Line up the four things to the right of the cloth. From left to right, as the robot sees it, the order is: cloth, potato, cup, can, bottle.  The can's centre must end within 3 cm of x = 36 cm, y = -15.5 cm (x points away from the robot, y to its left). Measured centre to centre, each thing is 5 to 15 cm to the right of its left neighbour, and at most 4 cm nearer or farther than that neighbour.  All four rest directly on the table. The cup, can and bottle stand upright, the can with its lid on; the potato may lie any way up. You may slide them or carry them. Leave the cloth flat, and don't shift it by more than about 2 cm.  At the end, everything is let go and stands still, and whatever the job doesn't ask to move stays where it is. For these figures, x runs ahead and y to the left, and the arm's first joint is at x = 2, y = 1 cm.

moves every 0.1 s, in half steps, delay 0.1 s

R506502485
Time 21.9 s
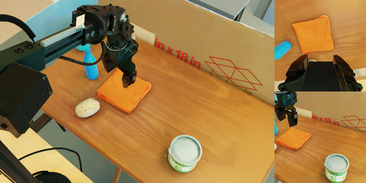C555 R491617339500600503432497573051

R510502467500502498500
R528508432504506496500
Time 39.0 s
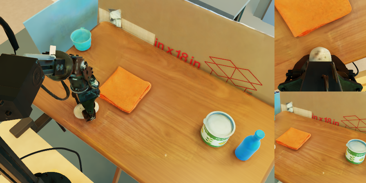C555 R470637328498600501451498587039

R527464511
R513484507
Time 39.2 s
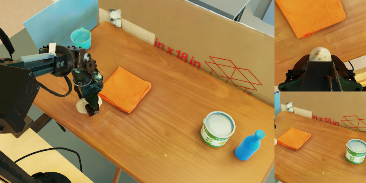C555 R473632329499600502450498587039

R504494504
R502494504
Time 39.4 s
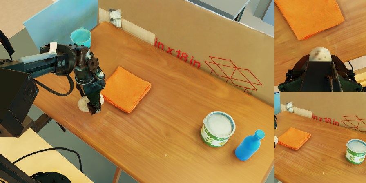C555 R473632329499600502451497587039

R504494504
R504494504
R502494502
hold
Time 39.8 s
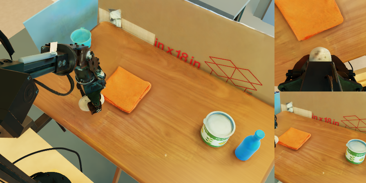C555 R474631330499600503451497587039

hold
hold
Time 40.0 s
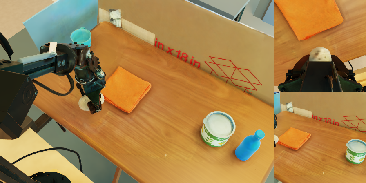C555 R474631330499600503451497587039

hold
R514500502500496500490
R529502505500492500490
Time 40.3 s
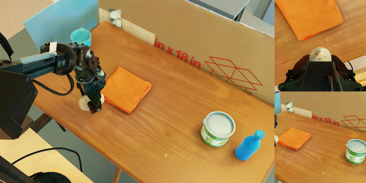C555 R474631330499600503450497587039

R565508507498488500490
R593510507498480500490
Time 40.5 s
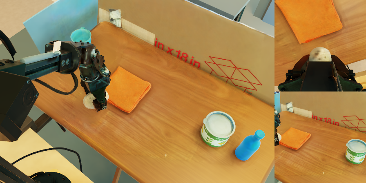C555 R478630331500600505445496583039

R615514505498480500490
R625516504496480500490
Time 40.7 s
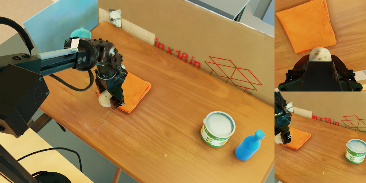C555 R488630332500600505436496577039

R619518504496482500490
R607520504498482502490
